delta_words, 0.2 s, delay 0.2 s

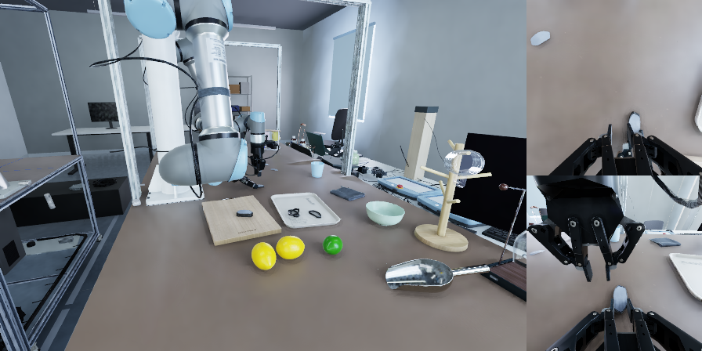R -46 448 1228, 73 57 37, 44 1 -90, 29. L -30 400 1283, 0 100 0, 47 0 -88, 34. Camera 464, 0 31 95, 100 0 0

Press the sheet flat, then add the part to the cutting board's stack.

R left 1 down 2 near 2 tipaway 0 close 28 L left 46 down 39 away 169 ccw 7 open 1
